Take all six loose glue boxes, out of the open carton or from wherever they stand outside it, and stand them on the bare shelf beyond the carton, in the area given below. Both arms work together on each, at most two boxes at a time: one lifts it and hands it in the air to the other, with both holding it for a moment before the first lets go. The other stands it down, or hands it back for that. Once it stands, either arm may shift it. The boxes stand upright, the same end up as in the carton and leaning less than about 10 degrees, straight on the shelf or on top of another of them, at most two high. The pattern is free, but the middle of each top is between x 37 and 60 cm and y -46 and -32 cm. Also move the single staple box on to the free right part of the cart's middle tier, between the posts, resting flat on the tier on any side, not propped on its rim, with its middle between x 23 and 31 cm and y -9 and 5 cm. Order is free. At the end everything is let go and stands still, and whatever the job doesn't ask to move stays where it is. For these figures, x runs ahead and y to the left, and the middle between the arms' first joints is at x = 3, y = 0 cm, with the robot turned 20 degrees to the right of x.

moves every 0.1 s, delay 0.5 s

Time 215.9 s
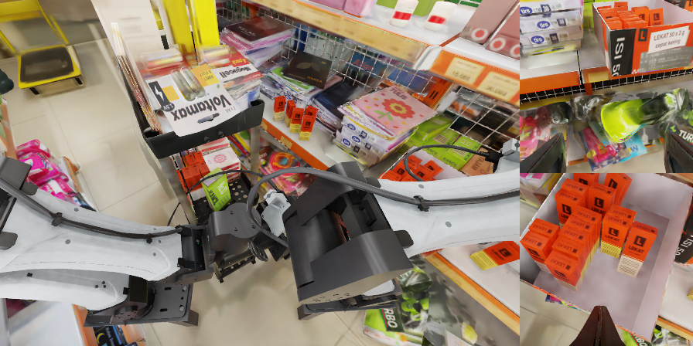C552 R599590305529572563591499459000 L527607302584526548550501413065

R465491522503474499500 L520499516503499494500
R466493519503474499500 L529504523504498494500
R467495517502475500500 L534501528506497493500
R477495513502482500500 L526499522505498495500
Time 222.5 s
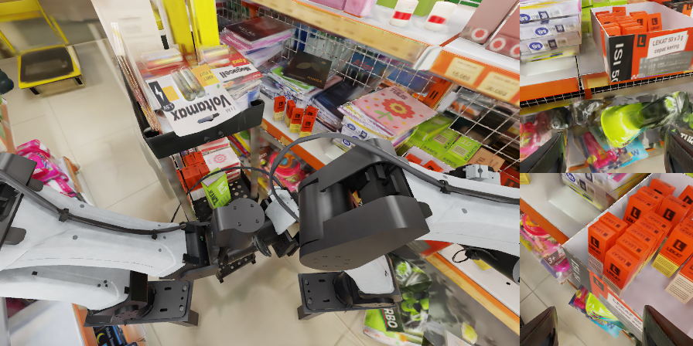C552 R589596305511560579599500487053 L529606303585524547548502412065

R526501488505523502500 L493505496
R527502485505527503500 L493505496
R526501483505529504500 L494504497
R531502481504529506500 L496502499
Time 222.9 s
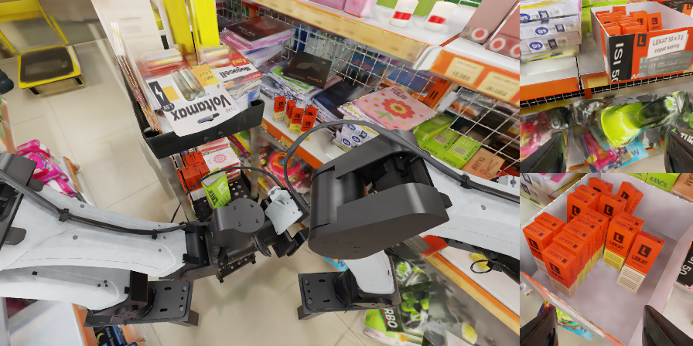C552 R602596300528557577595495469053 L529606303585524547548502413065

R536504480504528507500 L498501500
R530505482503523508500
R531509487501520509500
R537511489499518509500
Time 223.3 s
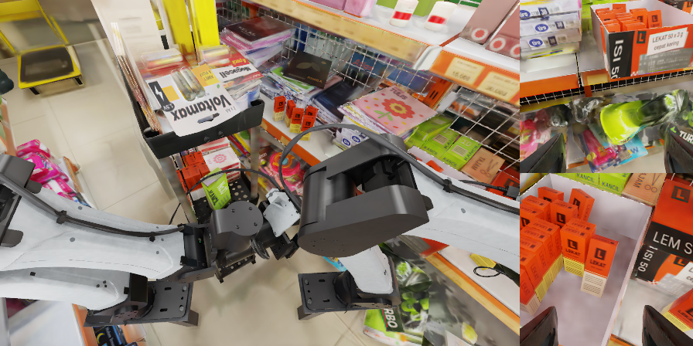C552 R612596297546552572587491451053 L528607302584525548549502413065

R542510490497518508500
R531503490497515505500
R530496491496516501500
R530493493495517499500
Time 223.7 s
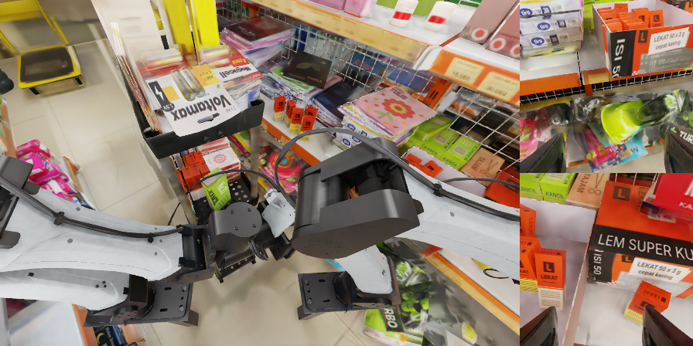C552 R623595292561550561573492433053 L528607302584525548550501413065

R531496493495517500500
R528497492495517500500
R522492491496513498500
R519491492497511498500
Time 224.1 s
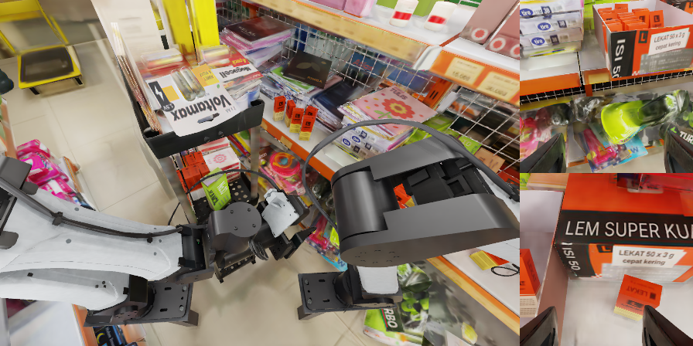C552 R632602291562558553566500425053 L527607302584525548550501413065

R517490493498510498500
R517491494498509498500
R517491495498508497500
R517491495497508497500
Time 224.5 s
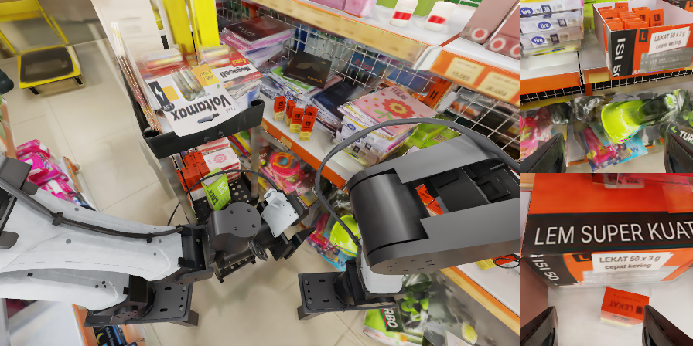C552 R638605292565562544558498418053 L527607302584525548550501413065

R517491496497508497500
R516489496498507497500
R515487495499506496500
R513485495499505495500
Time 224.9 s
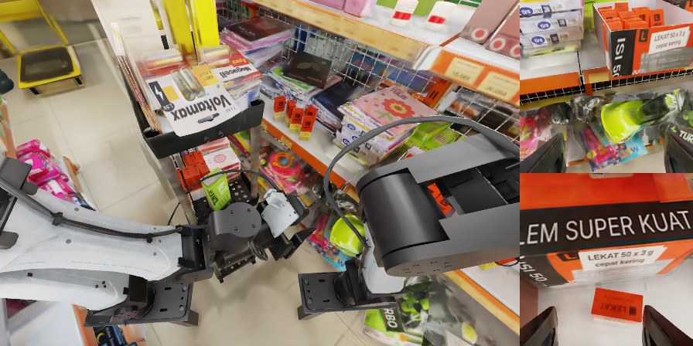C552 R640608291565565539553498415053 L527607302584525548550501413065

R512484496499505495500
R512484496499504495500
R512484497499504495500
R511484497499504495500
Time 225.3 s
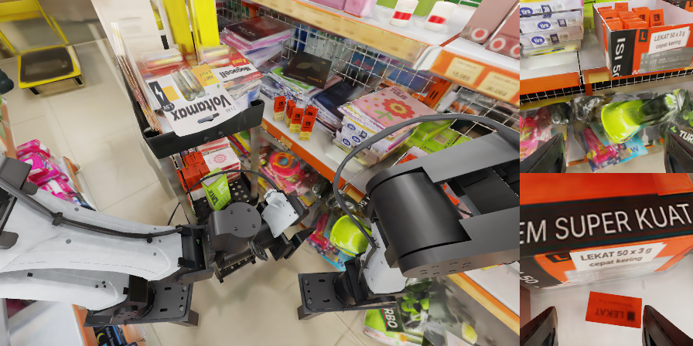C552 R641610291565568535550497414053 L527607302584525548550501413065

R511484497499504495500
R511484497500504495500
R511484497500503495500
R511484497500503495500
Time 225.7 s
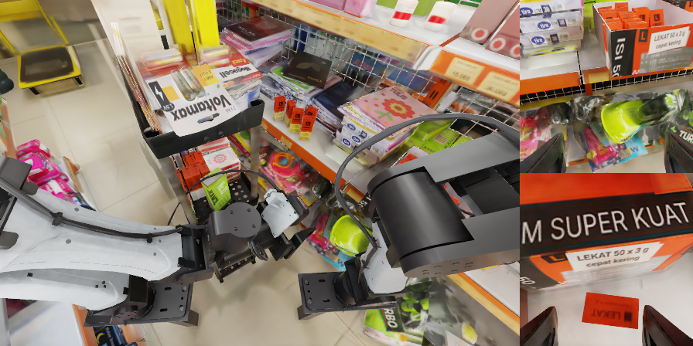C552 R642610291565568535549497413053 L527607302584525548550501413065

R511484497500503495500
R511483497500503495500
R511483497500503495500
R509487497499503496500
R508489497499503496500
R508490497499503496500
R507490497499503497500
R506491497500503497500
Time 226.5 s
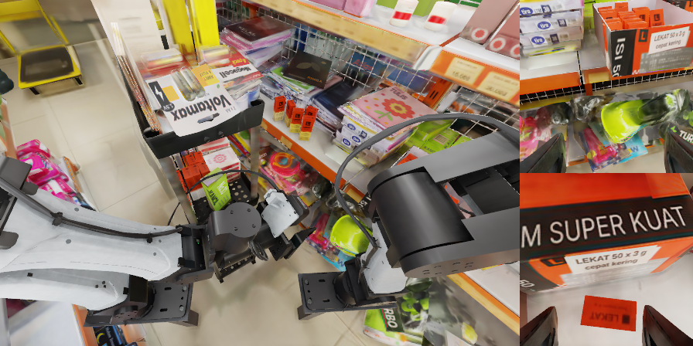C552 R642609291566567534549496413053 L527607302584525548550501413065

R506491497500503497500
R506491498500503497500
R506491498499503498500
R506491498499503498500
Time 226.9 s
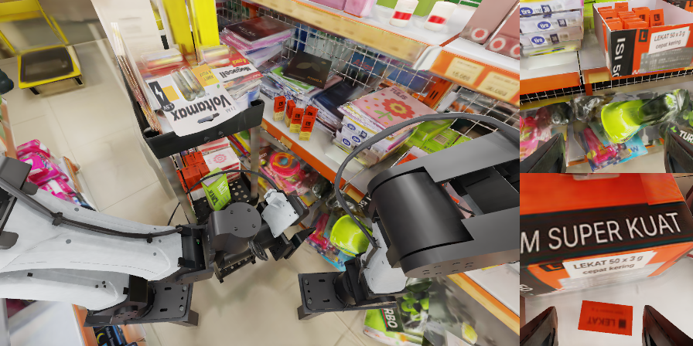C552 R643608291567566534549496413053 L527607302584525548550501413065

R506491498499502497500
R506492498500502498500
R505492498500502498500
R505500496504507502500
R504508495508511506500
R504511496507510507500
R503511497504508506500
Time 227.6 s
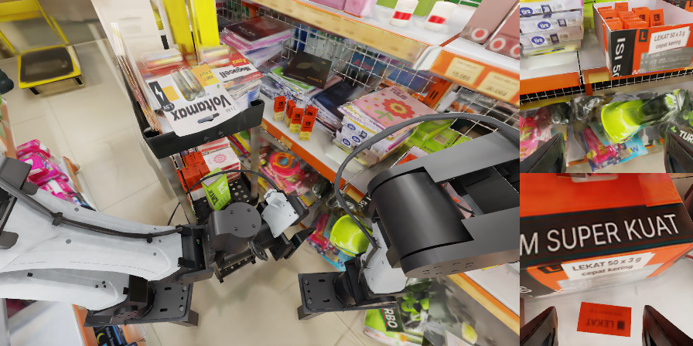C552 R643608291567566534548496412053 L527607302584525548550501413065

R503511497502505505500
R503511496501504504500
R502511497500503504500
R501509499500502503500
R501508499500502503500
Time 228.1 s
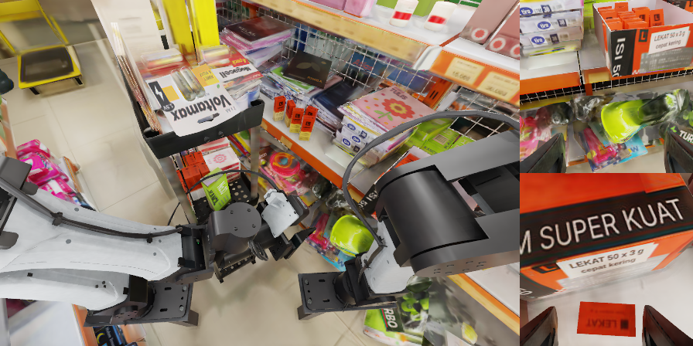C552 R644611291565568533543503410053 L527607302584525548550501413065

R501505499
R501505498500502502500
R501506498500502502500
R501508498499502503500
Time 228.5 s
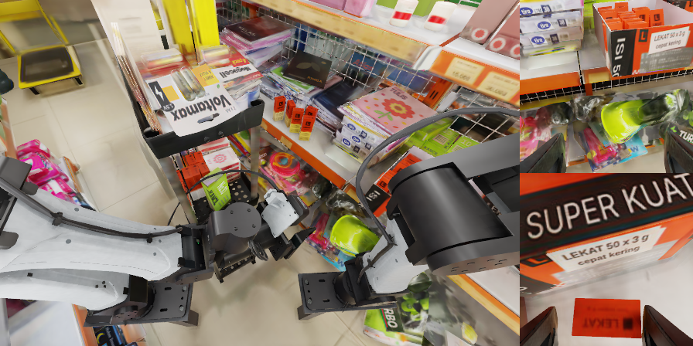C552 R643615291561572533542507409053 L527607302584525548550501413065

R501508498499502503500
R502504498
R502501497
R502499497
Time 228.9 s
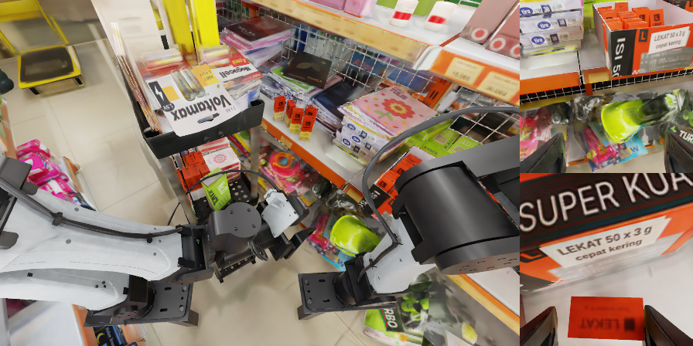C552 R643618291559573533541508409053 L527607302584525548550501413065

R502499497
R502499497
R502499497
R502499497
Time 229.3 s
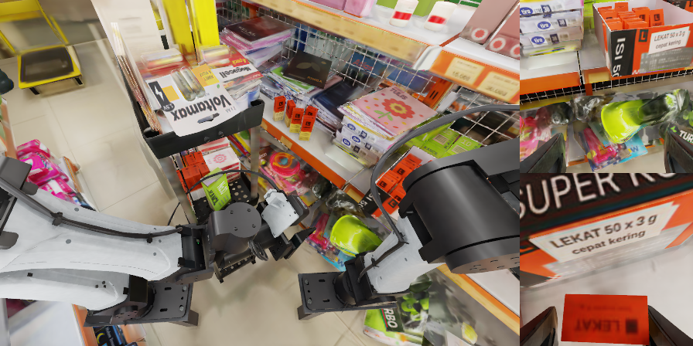C552 R643620291557575533541509409053 L527607302584525548550501413065

R502499498
R502498498
R502498499
R502498500
R502498500
R502497500
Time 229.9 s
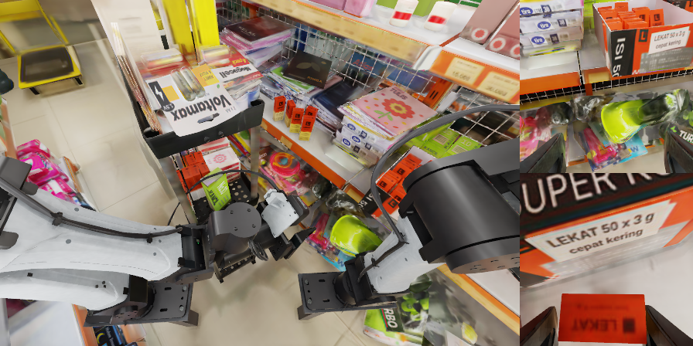C552 R643620290558575532540509409053 L527607302584525548550501413065

R502497500
R502498500
R502497500
R502497500
R502497500
R502497500
R502497500
R502497500
R502497500
R502498500
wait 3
R500500500500499499495
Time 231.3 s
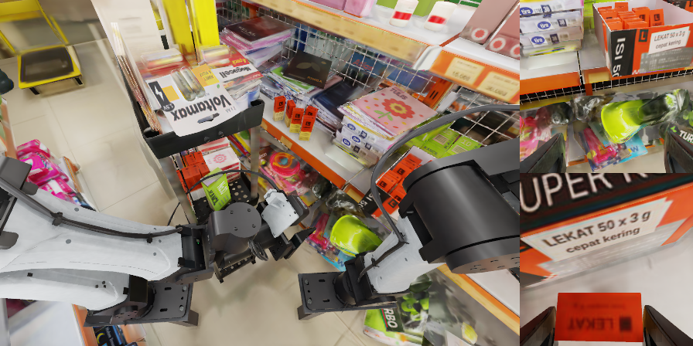C552 R643620290558576531539508408053 L527607302584525548550501413065

R500500500500499499495
R500500501500499500490
R500500501500499500490
R500500501500499499490
R500500501500499500490
R500501501500499500490
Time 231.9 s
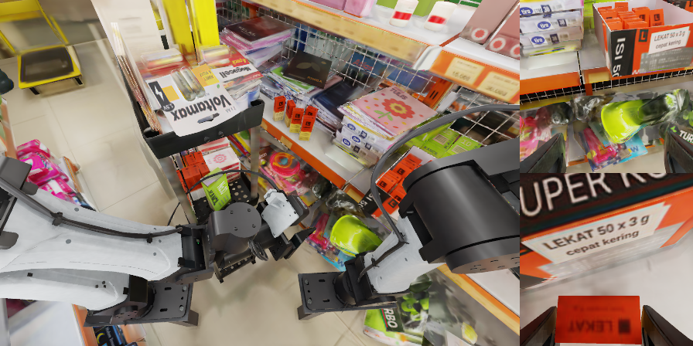C552 R643620290558575531539508408050 L527607302584525548550501413065

R500501501500499500495
R499501501500499500495
R500501501500499500495
R500501501500499500505
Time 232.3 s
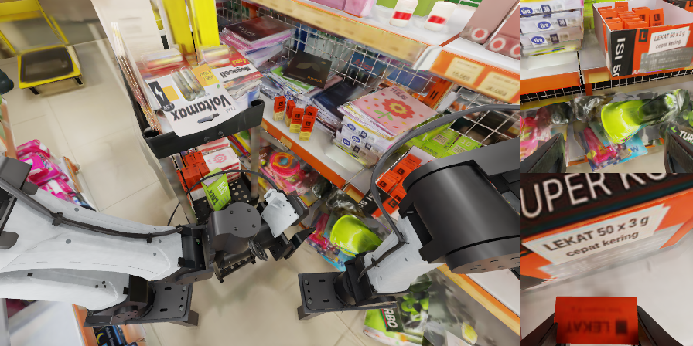C552 R644620290558575531539508408040 L527607302584525548550501413065

hold
hold
R495488499
R491477498500498499500
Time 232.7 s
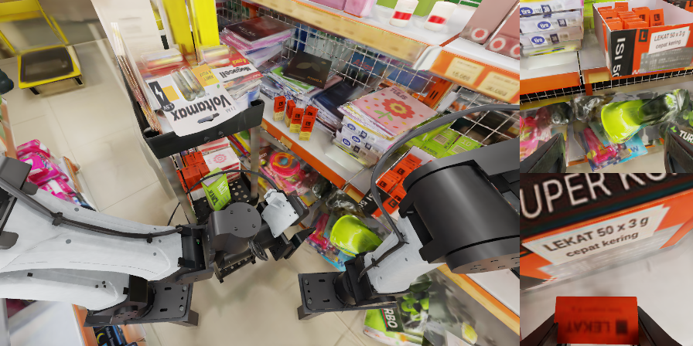C552 R644620290558575531539508408039 L527607302584525548550501413065

R485465497500496496500
R484454495500495492500
R483451495499494490500
R480453497499491490500
R477457499499488490500
R475458500499486490500
R483468503499488491500
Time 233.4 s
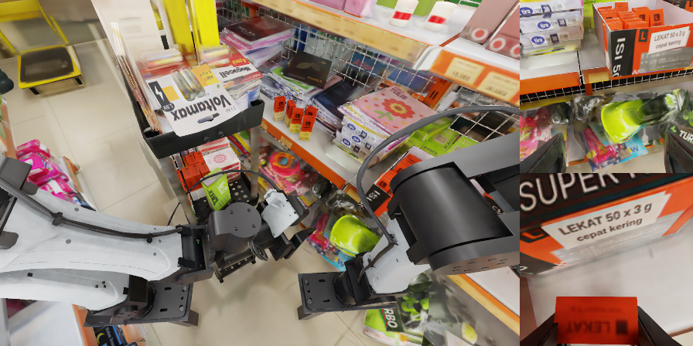C552 R639615289555578531539509409039 L527607302584525548550501413065

R481470508499486491500
R474473511500483493500
R472472511500482492500
R471472517500479490500
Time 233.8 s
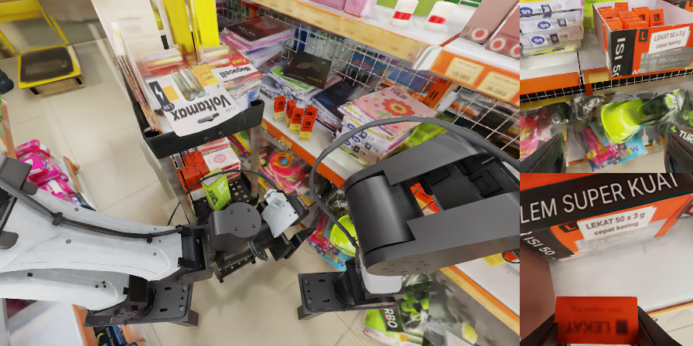C552 R631602287556575534545506411039 L527607302584525548550501413065

R468478523500476491500
R473484521500480492500
R474487524501478493500
R469490529501476495500
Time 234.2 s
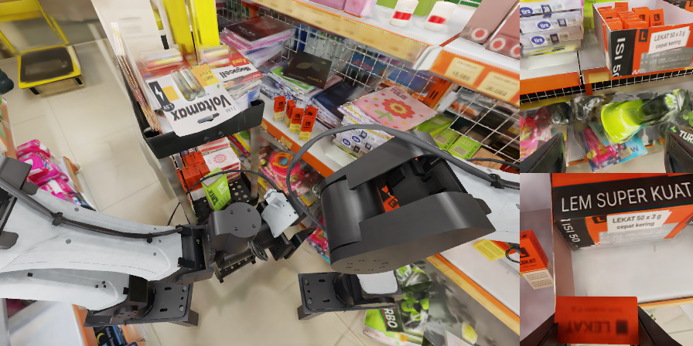C552 R624595288554574540556504417039 L527607302584525548550501413065

R475492525501480495500
R474492527501479494500
R469493529501477496500
R475494523501481497500
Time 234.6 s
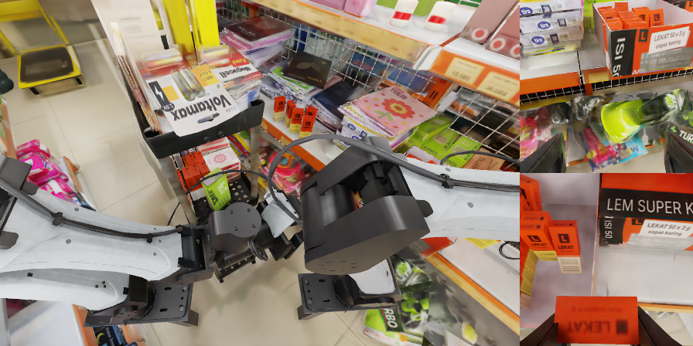C552 R614590293549572549570501429039 L527607302584525548550501413065

R476493522502480496500
R472494525502478496500
R465494529502474497500
R463494529502473498500
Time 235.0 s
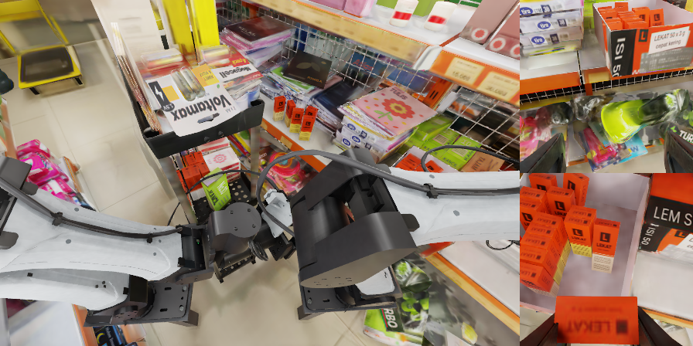C552 R606589300539572558583500444039 L527607302584525548550501413065

R462494527502473498500
R462495525503473498500
R461496522503473498500 L510500507502500497500
R460497520503473498500 L521499515503499494500
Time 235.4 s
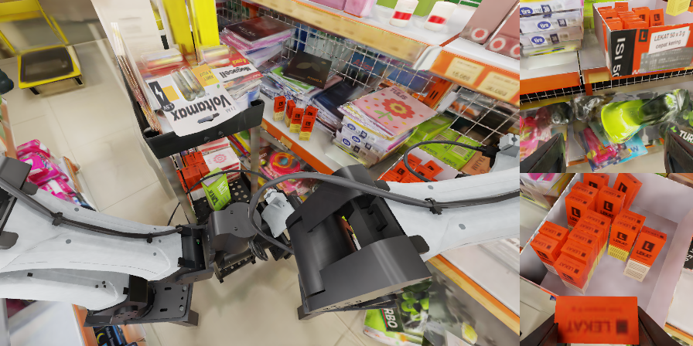C552 R598589307525572564593500463039 L527607302584525548550501413065

R461499518503473499500 L530504523504498494500
R462500515503474500500 L536501527506498493500
R472501510503481500500 L528495523505498494500
R473503508502481501500 L528497524506498494500
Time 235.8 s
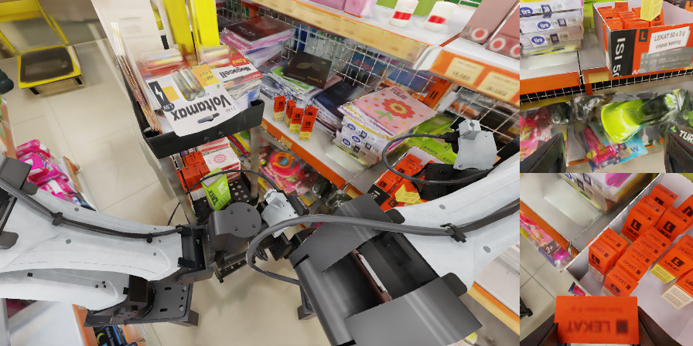C552 R586588316507573568600499491039 L528607302584524549550501413065

R469505507501479501500 L531494527507498491500
R474505505501483502500 L526497524506498494500
R476506502501484501500 L523501522505499496500
R476508500500485502500 L524496521505499494500
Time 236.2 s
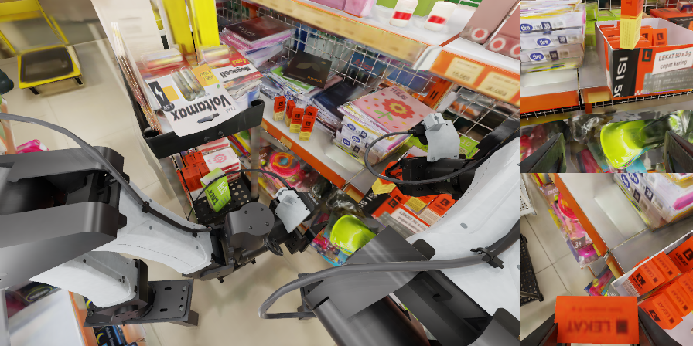C552 R575589321489573568598499518039 L536608307585515551551500414065

R474509499500484502500 L525497522505499494500
R479509499500487502500 L519500518504500496500
R480510497500490503500 L516499516504500496500
R481511495499492503500 L515498515504500497500
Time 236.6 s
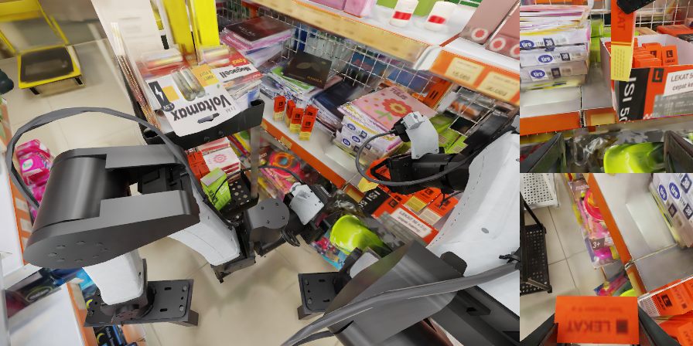C552 R568590323477573564594498535039 L544608313584506553553500416065

R482511494499493504500 L514499513504500497500
R483510493499495503500 L512499512504500497500
R484510493499495503500 L511500512503500498500
R484510493499495503500 L511500513503500498500
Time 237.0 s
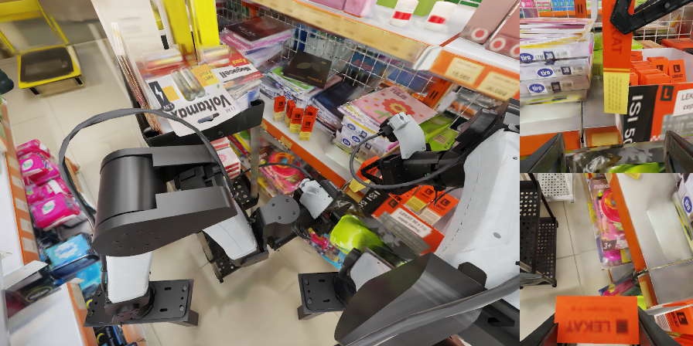C552 R562590323470574561588497547039 L550607318584499555555499416065

R485510493499496503500 L511499513503500498500
R487510494499497503500 L509500511503500498500
R490508495499498503500 L506500509
R492508496498499504500 L505500508
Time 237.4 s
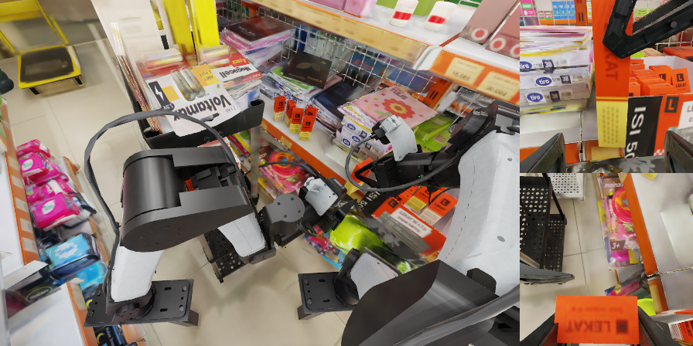C552 R559592323466574558585498552039 L554607320583495555555499417065

R493508496498499504500 L504500507
R493508496498499504500 L504500507
R493508496498499503500 L504500507
R493508496498499503500 L504501507
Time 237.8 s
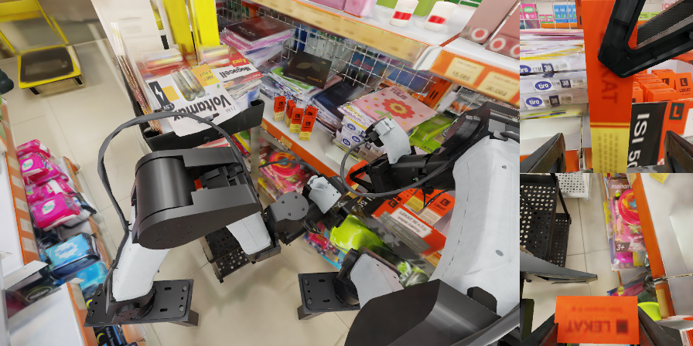C552 R557593322465574557584497555039 L556607321583493556556499417065

R494508496498499504500 L504501507
R494508496498500504500 L504500507
R494508496498500503500 L504500507
R494508496498499503500 L504500507
R494508496498500503500 L504500507
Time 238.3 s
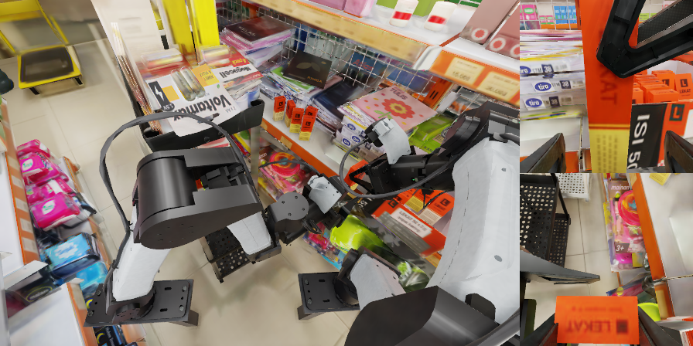C552 R556592322465574557583497555039 L556607322583493556556499417065

R495508496499500503500 L504500507
R495508496499500503500 L504500507
R494508496499499503500 L502500505
R494507496499499503500 L502500503
R494507496499499503500
R494507496499499503500
R494507496499499503500
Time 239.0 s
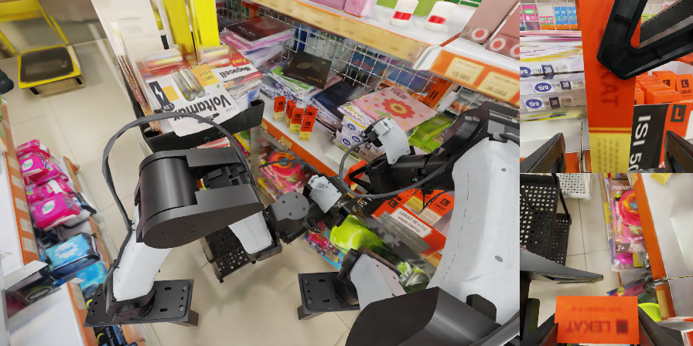C552 R556592322465574557583497555039 L556607322583492556556499417065

R494507496499499503500
R495506497499499503500
R496503499
R497501500
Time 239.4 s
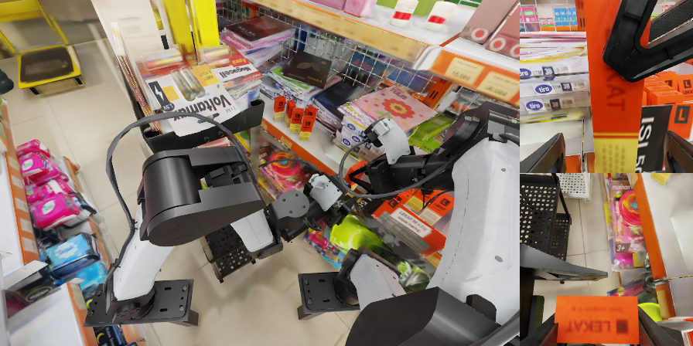C552 R556592322465574557583497555039 L557607323583492555556500417065

R498501500
hold
R498501500
R499500500 L500500500500500500495
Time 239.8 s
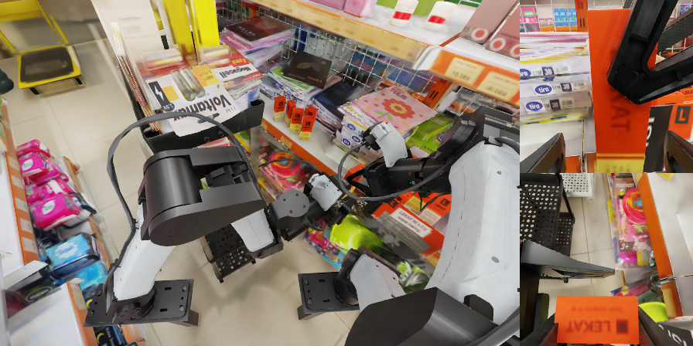C552 R555594321463574556583499555039 L557607323583491555555500417065

R500499499500500500500 L500500500500500500495
R500499500 L500500500500500500490
L500500500500500500490
L500500500500500500490
L500500500500500500490
L500500500500500500490
L500500500500500500490
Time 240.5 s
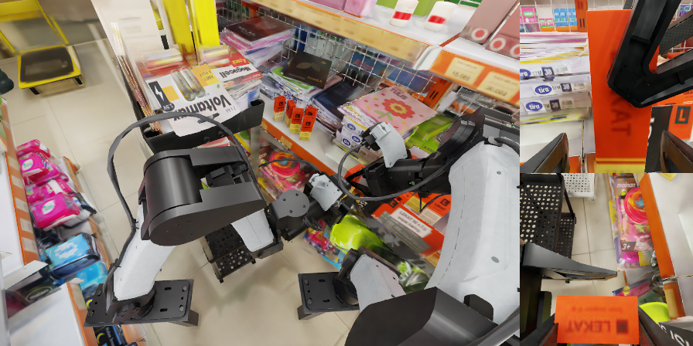C552 R555594321463574556583500556039 L557607323583491555555500417059

L500500500500500500490
L500500500500500500490
L500500500500500500490
L500500500500500500490
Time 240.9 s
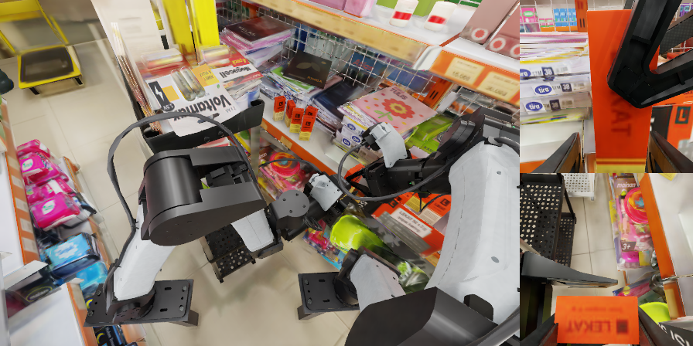C552 R555594321463574556583500556039 L557607323583491555555500417043

L500500500500500500490
L499500501500499500490
L499500501500499500490
L499500501499499500495
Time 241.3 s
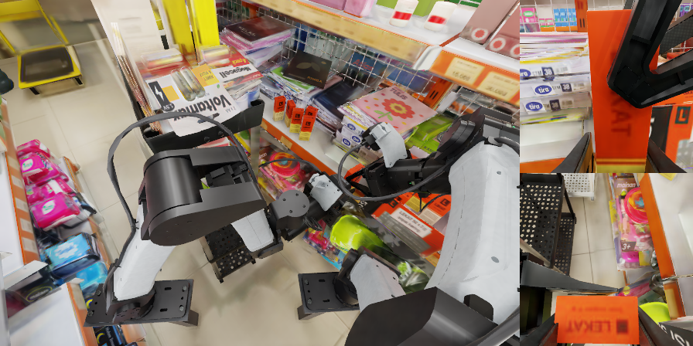C552 R555594321463574556583500556039 L557607323583491555555500417027

L499500501499499500495
L499500501499499500495
L499500501499499500505
R500500500500500500522
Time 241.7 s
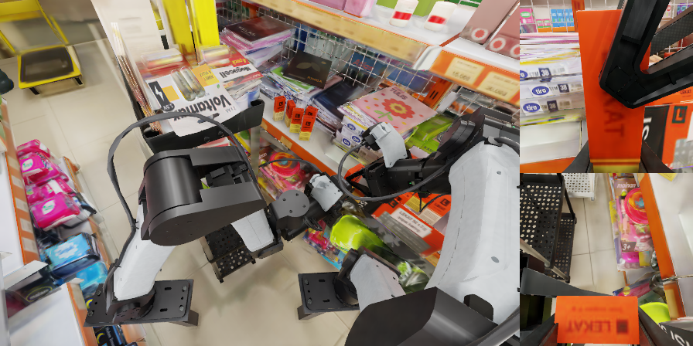C552 R555594321463574556583500556039 L557607323584491554554501416020

R500499500500500500522
R500499500500500500512
hold
hold
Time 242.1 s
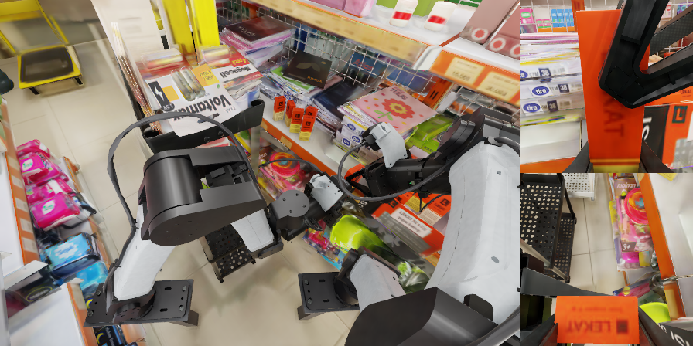C552 R555594321463574556583500556039 L557607323584491554554501416020

L499499501
L499498501
L500498500
L500498500
